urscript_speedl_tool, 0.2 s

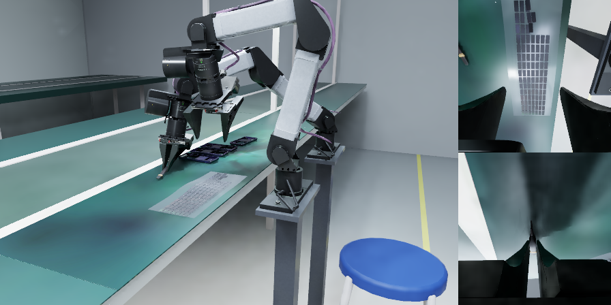R -180 331 1086, -17 96 -20, 98 14 -16, 9. L -43 207 963, 14 94 32, 91 0 -40, 74. Camera 348, 0 26 97, 100 0 0

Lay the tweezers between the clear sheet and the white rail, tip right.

speedl(in_tool([0.000, 0.000, 0.000, 0.00, 0.00, 0.00]), a=5) # right
rq_move(255) # right
speedl(in_tool([0.000, 0.000, 0.000, 0.00, 0.00, 0.00]), a=5) # left
rq_move(35) # left
